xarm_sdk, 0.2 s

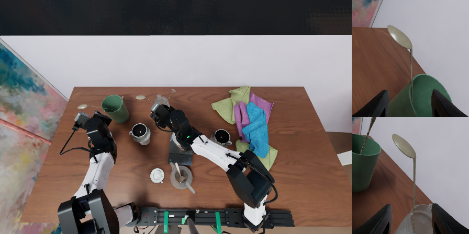R 450 161 229, 73 66 -18, 67 -63 40, 37. L 409 445 227, 78 57 -27, 61 -59 53, 39. Camera 72 57 848, 47 2 -88, 1 -100 -1
right.set_servo_cartesian([450.3, 161.3, 228.9, 113.8, -63.9, 110.5])
right.set_gripper_position(334)
left.set_servo_cartesian([408.5, 444.6, 227.2, 116.7, -53.4, 104.0])
left.set_gripper_position(350)

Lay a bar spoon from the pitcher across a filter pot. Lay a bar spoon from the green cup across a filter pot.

right.set_servo_cartesian([469.9, 177.6, 227.0, 112.1, -64.2, 112.0])
right.set_gripper_position(342)
left.set_servo_cartesian([430.4, 458.4, 221.0, 115.5, -53.2, 105.5])
left.set_gripper_position(343)
